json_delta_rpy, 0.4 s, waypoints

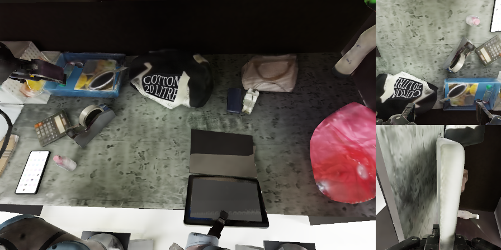R 138 -82 89, 84 -51 -18, 21 0 98, 16. L 378 356 429, 48 0 -88, 2 100 1, 87. Camera 85 14 774, 48 4 -88, 5 -100 -2

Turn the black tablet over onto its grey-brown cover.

{"right": {"position": {"x": 37.0, "y": 23.4, "z": 145.9}, "rotation": {"roll": 1.6, "pitch": 23.6, "yaw": -16.5}, "grip": 0.00}, "left": {"position": {"x": 0.0, "y": 0.0, "z": 0.1}}}
